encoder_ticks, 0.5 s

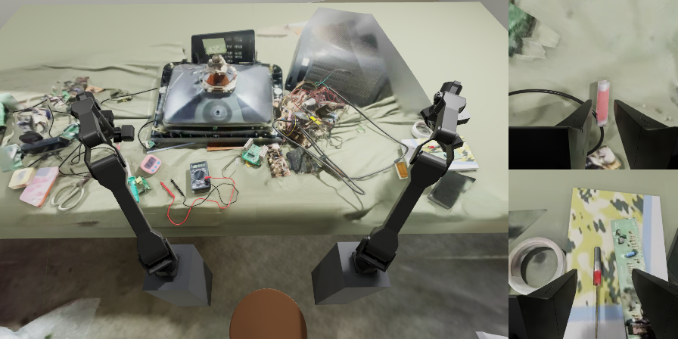R joints -33 140 130 -56 25 46, 435 -677 95, 8 -56 -83, -99 -11 -2, 50. L joints 31 143 130 -62 0 24, 467 586 47, 22 13 -97, 13 -99 -10, 21. Camera -199 40 874, 54 -1 -84, -2 -100 0
1675,3643,3529,1410,2338,2569,50,2399,3671,3524,1339,2050,2318,21

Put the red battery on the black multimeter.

1675,3643,3529,1410,2338,2569,50,2398,3702,3527,1357,2048,2324,21
